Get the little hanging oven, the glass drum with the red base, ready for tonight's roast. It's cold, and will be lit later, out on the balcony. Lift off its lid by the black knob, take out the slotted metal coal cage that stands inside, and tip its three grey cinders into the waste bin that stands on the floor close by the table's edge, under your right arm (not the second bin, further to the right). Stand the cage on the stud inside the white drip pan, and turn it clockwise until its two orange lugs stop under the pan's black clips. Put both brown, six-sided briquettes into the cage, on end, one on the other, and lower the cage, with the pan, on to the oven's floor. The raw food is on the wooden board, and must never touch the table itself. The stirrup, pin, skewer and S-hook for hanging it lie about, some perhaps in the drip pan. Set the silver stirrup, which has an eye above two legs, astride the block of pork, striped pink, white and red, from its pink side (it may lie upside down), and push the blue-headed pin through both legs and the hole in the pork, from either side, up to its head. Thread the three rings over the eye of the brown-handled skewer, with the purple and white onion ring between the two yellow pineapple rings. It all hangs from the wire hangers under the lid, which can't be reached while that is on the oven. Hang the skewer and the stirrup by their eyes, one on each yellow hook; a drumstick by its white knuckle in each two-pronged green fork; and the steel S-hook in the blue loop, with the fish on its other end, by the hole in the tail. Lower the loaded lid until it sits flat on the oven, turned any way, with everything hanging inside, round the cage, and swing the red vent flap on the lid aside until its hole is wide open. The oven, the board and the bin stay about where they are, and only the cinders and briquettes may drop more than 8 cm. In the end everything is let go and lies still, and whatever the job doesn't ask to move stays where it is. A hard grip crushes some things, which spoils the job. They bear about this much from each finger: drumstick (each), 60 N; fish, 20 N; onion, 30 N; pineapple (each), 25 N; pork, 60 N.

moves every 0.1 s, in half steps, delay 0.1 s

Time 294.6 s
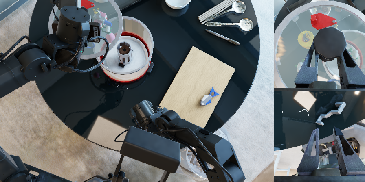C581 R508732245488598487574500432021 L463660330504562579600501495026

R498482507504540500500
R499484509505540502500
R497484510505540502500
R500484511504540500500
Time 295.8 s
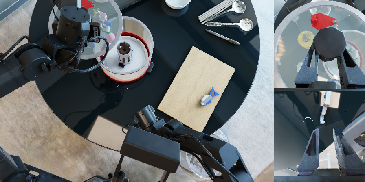C581 R506731244483598494527499404021 L463660330504562579600501495026

R505484513
R502488510
R501494504
hold
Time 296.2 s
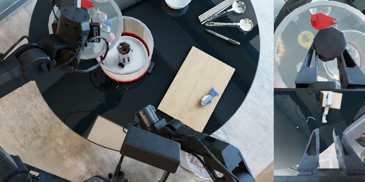C581 R507730246483598497525501403021 L463660330504562579600501495026

hold
hold
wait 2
R497518503498512501500
R495534504498522501500
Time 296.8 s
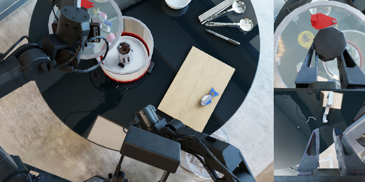C581 R506730247482598499519503402021 L463660330504562579600501495026

R496540500496520500500
R502532493495510498500
R500526496497506499500
R499524498
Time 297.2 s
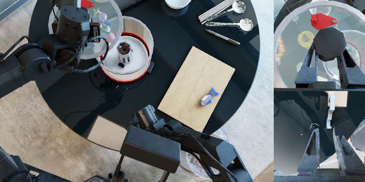C581 R505735247482598500512502401021 L463660330504562579600501495026

R501524497498504501500
R500518496
R500516494
R499518496
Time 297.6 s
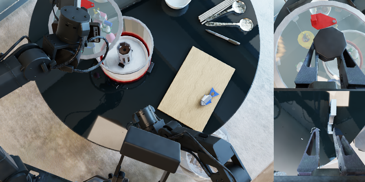C581 R505738247482598500510502401021 L463660330504562579600501495026

R498522494
R500522494
R500516496497498499479
R500510496497498499479
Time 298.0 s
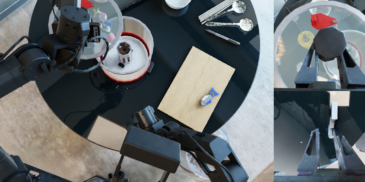C581 R505740247482598500510502401010 L463660330504562579600501495026

R501506497498500501490
R501506497498500501495
R501506497498500501495
R501504497498500501495
R501504497
R501504497
